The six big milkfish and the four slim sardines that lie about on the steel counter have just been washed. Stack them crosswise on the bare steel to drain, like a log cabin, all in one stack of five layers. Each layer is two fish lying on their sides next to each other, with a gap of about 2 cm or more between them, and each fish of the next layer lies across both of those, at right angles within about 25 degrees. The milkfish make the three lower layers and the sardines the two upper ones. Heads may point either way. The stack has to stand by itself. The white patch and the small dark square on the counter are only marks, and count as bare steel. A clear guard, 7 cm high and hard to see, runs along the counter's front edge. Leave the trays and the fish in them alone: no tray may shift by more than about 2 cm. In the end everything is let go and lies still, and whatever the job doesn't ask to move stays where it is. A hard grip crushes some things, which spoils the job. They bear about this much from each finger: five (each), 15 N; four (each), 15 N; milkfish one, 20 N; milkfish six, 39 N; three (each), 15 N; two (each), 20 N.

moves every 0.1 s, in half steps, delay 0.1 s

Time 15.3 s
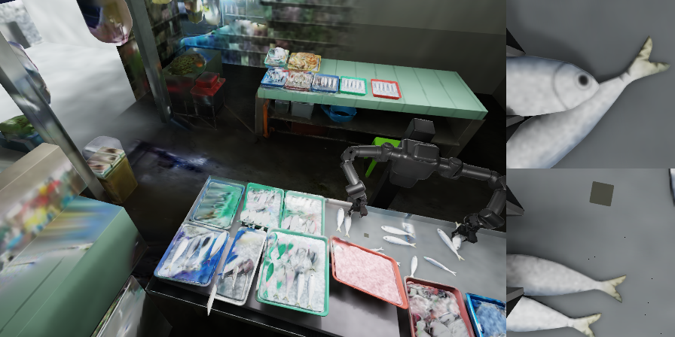C545 R701907528498599484401500515070e684811602 L887921489495600497410496543054e930817538

R475558508503512501500 L497466497494500502495
R499532498 L476430483477500507506
R499512503 L454404468462500512500
R500502500 L451416472464502513500
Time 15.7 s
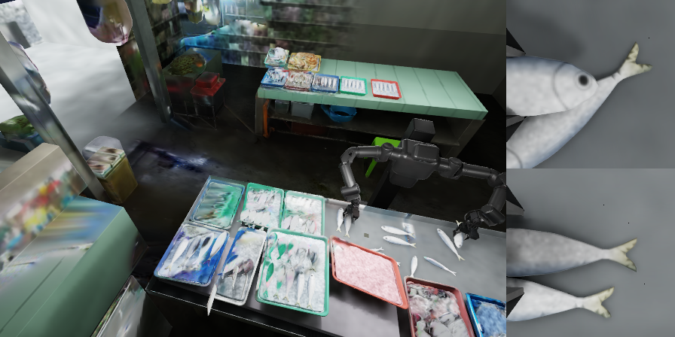C545 R695916529495599485403499525070e684814602 L885912488492599487410499543054e933816544

L459438477472502511500
L479468488485500505500
L493486492
L498494494
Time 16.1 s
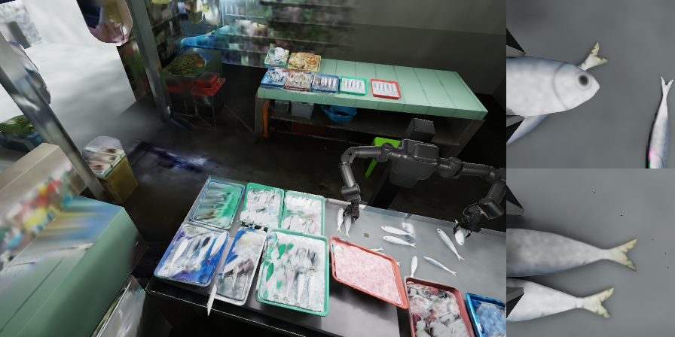C545 R695916529496599485403499525070e684814602 L879902485487595473410500544054e936816552

L498494494
L498496494
L499496496
L499496496
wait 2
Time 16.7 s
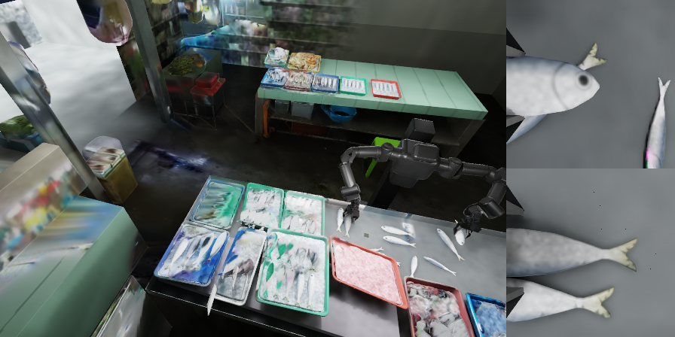C545 R695916529496599485403499525070e684814602 L879901485487595472410500544054e935816552

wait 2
R497498478 L478502503
R493496458 L456502506500498500500
R489510439500502500500 L413506517502496499500
R484524430500504500500 L386510524502496499500
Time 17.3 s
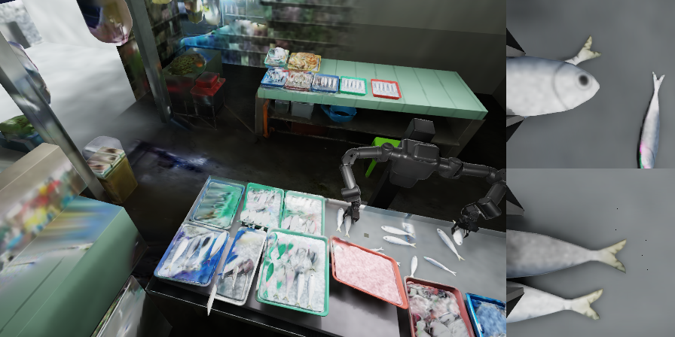C545 R694916523496599485403499525070e685815597 L872901484487595471409501542054e934816548

R492536456 L365512531503498501500
R498540486 L365512531503496501500
R501538508 L364512533503496501500
R502532514 L364512533502498499500
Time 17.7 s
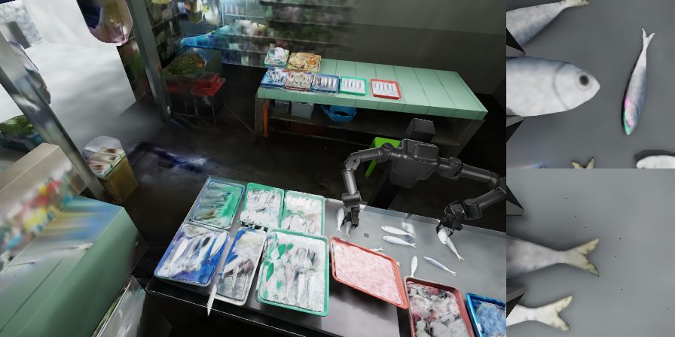C545 R693922516495599485404500526070e688817588 L849902488488595470407500538054e927816532

R505518523 L361512532504498499500
R510508532 L360512530502496499500
R510504539 L363512525500496500500
R511506541 L362512527502496499500
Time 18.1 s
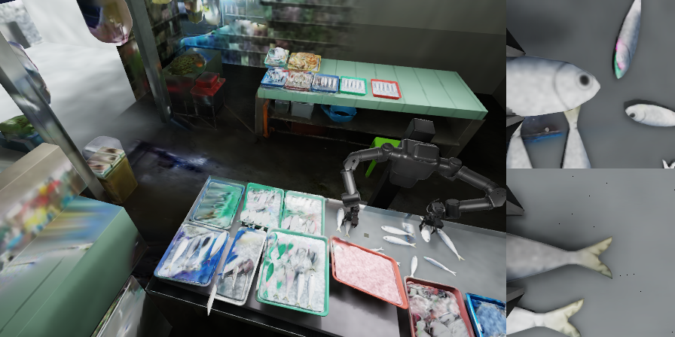C545 R694926519495599484404500527070e687819591 L818903493490595470406500533054e902819509

R507506536502500499495 L366524526502496499500e355524446
R505506530502500499495 L369538523501496502500e354526463
R505506522504500499491 L411556516
R505506515504500499491 L445564511500498500500
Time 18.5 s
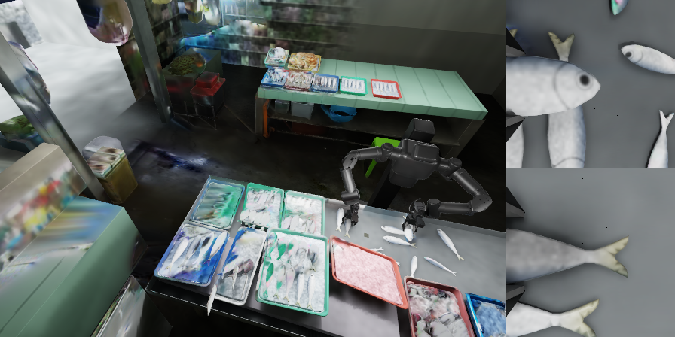C545 R695926524495599484404500527065e686818595 L791908497490595470404500530054e876825499

R502502508502500499491 L479558507
R504502505501500497491 L492546507
R506502505501500497491 L503532501
R507502502501500497491 L503524501
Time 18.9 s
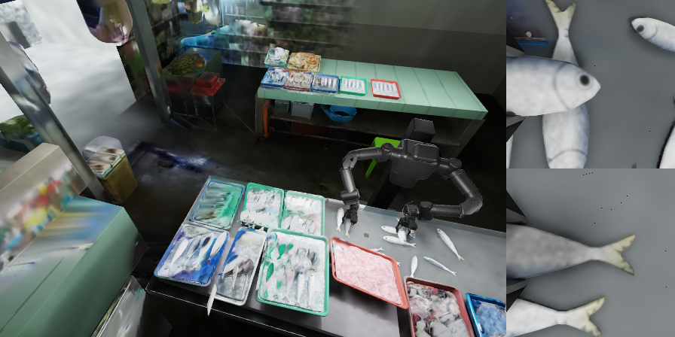C545 R694926525495599485404499527057e686819595 L786918498491595470404500529054e868830499

R507502502502500499491 L501514502500500500516
R507502502502500499495 L501506502500500500516
R513492500499498498495 L500504500500500500512e493492498
R519482500499498498495 Le493492498
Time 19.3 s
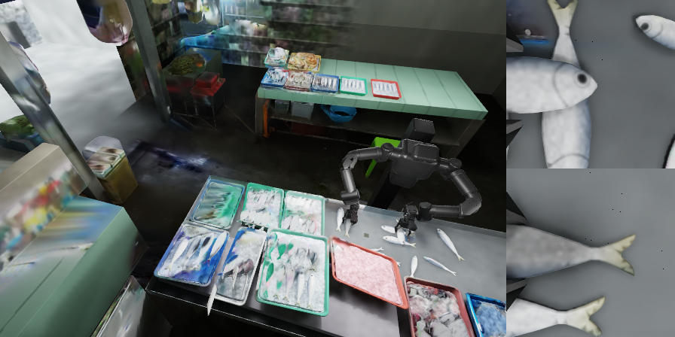C545 R694926525495599485404499527055e686818595 L786920498491595470404500528068e867831499

R526456496499500498506
R522432489 L503504503
R514412485 L503502501
R507402489
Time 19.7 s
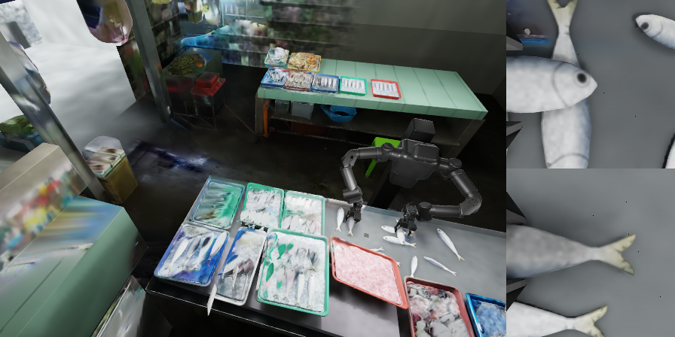C545 R700917526496599486404500527055e685816597 L786920498491595470404500528069e866830499

R499420490
R499444490
R499474496
R496488495
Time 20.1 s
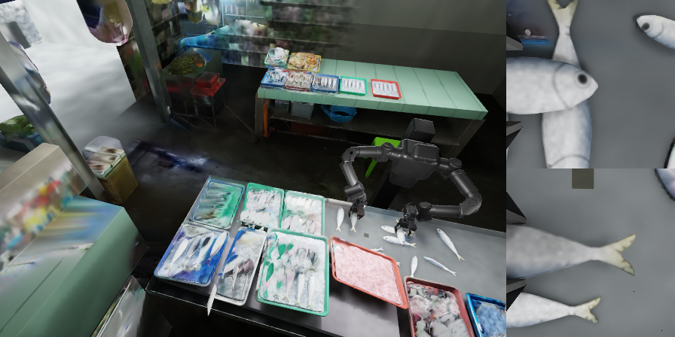C545 R700905525496599485404500527055e684811600 L786920498491595470404500528069e866830499

R497494497
R497494497
R497496497
R497496499
R497496499
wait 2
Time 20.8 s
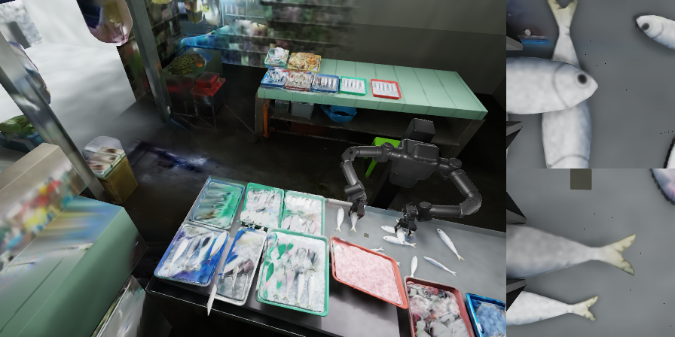C545 R700904524496599485404500527055e684811601 L786920498491595470404500528069e866830499

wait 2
R510500497500486500500 L500486500
R519500494500474500500 L500470500
R534500489500454500500 L520440496500496500500
R546502485500438500500 L537418492502494499500
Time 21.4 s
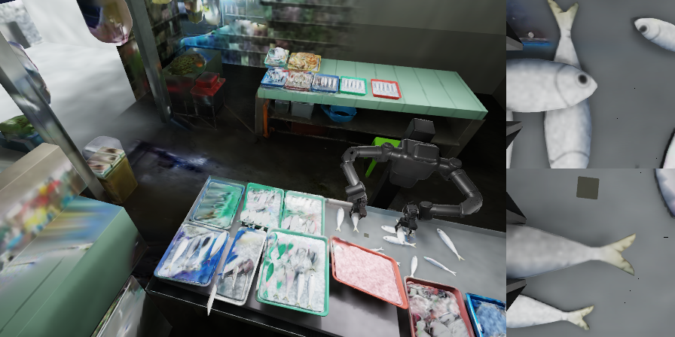C545 R703904524498599484401500513055e684810598 L787916499492595471404500528069e869828499

R556502484500432500500 L581434485504486499500
R558500484500428500500 L615460480504480501500
R558500486500426500500 L639486483506476498500
R558500486500428500500 L638494485506476498500e622470547
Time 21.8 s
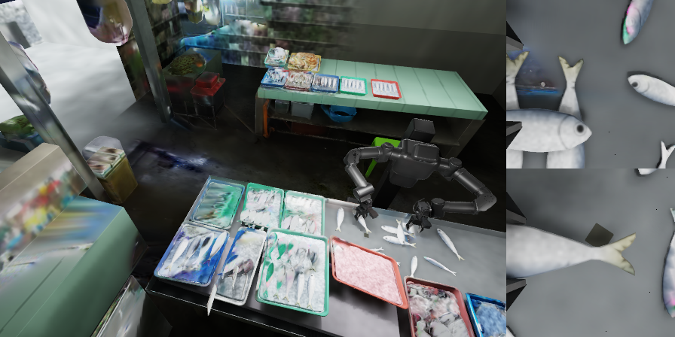C545 R711905521505599485405500470055e686809592 L802906496494596473402500520069e884822500

R558502490500428500500 L638496485508476499500e619472558
R560504489500428500500 L639496483508476499500
R558504490503426501500 L639496483506476500500
R558506490503426501500 L637496483506476500500
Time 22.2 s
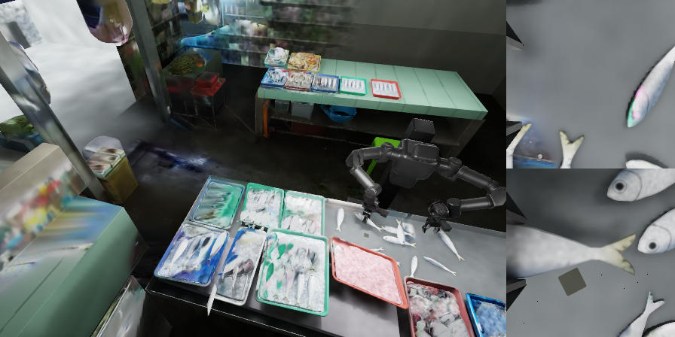C545 R724905518512599490438500422055e689806584 L833905493500598478400500501069e911817515

R554506491500428500500 L639498481506474500500
R553506494500428500500 L638500479506474500500
R552506492503428501500 L624528479506478500500
R551506490503428501500 L606552477504480501500
